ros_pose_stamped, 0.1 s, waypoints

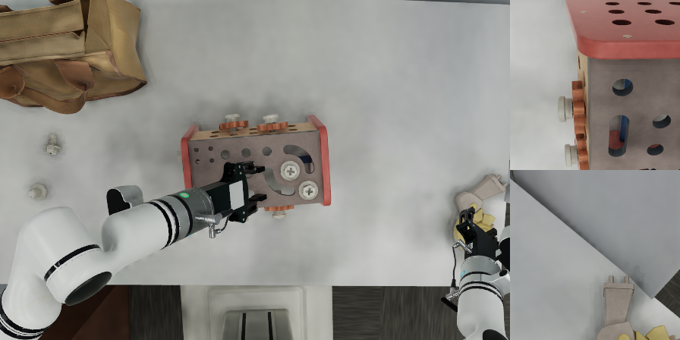R 287 -413 94, 31 -43 -85, -69 -71 11, 50. L 380 3 196, 9 -56 -83, 100 7 6, 40. Camera 489 4 858, -13 0 -99, 0 -100 0
right_pose: {position: {x: 0.2870, y: -0.4133, z: 0.0936}, orientation: {x: 0.896, y: -0.348, z: 0.230, w: 0.152}}
right_gripper: {position: 0.0502}
left_pose: {position: {x: 0.3804, y: 0.0029, z: 0.1959}, orientation: {x: 0.659, y: 0.692, z: -0.179, w: 0.234}}
left_gripper: {position: 0.0402}

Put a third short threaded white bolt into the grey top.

right_pose: {position: {x: 0.2868, y: -0.4132, z: 0.0938}, orientation: {x: 0.897, y: -0.351, z: 0.225, w: 0.148}}
right_gripper: {position: 0.0507}
left_pose: {position: {x: 0.3729, y: 0.0465, z: 0.1951}, orientation: {x: 0.680, y: 0.685, z: -0.150, w: 0.215}}
left_gripper: {position: 0.0415}
